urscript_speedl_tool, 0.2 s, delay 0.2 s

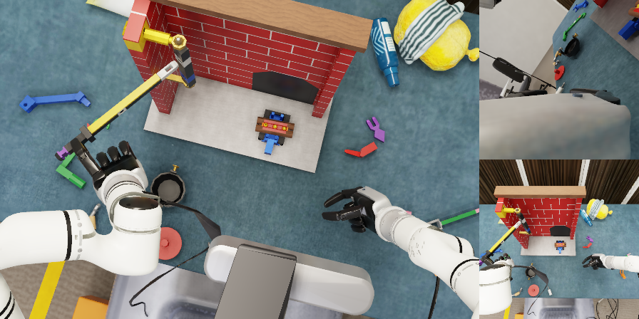R 165 1231 122, -97 26 -1, 21 81 54, 29, tips -13 75 129, -11 126 134, -17 90 80, -35 89 75, -54 94 72. L -261 1004 208, -82 1 58, 0 100 0, 17, tips 20 75 128, 23 117 134, 24 86 78, 40 87 71, 58 93 65. Camera 1360, 0 98 18, 100 0 0

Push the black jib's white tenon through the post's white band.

speedl(in_tool([0.000, 0.000, 0.000, 0.00, 0.00, 0.00]), a=5) # right
rq_move(166) # right
set_thumb([0.000, 0.000, 0.000]) # right
set_index([0.000, 0.000, 0.000]) # right
set_middle([0.000, 0.000, 0.000]) # right
set_ring([0.000, 0.000, 0.000]) # right
set_little([0.000, 0.000, 0.000]) # right
speedl(in_tool([0.020, 0.001, -0.005, -0.03, 0.05, 0.00]), a=5) # left
rq_move(255) # left
set_thumb([0.000, 0.000, 0.000]) # left
set_index([0.000, 0.000, 0.000]) # left
set_middle([0.000, 0.000, 0.000]) # left
set_ring([0.000, 0.000, 0.000]) # left
set_little([0.000, 0.000, 0.000]) # left
